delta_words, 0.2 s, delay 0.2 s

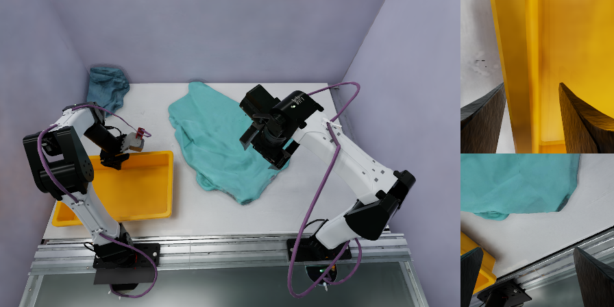R 94 616 353, 2 95 32, 78 19 -60, 83. L -397 809 431, 32 94 -7, 9 -11 -99, 47. Camera 853, 1 86 50, 100 -1 0

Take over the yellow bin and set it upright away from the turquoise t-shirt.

R right 4 down 4 near 6 tipnear 1 ccw 1 open 1 L right 3 down 13 near 11 tipnear 4 cw 2 tipright 2 open 1
